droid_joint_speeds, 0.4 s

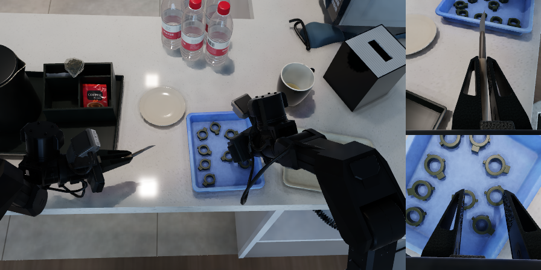R joints 19 120 -72 5 5 -10, 435 -157 64, 49 30 -82, 51 -86 0, 38. L joints -14 122 -41 -54 -52 24, 379 96 91, 33 -89 -31, -94 -34 0, 9. Camera 11 6 885, 47 -9 -88, -4 -100 8

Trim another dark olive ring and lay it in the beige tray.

[0.23, 0.27, -0.26, 0.01, 0.02, -0.07, 0.63, 0.00, 0.00, 0.00, 0.00, 0.00, 0.00, 1.00]
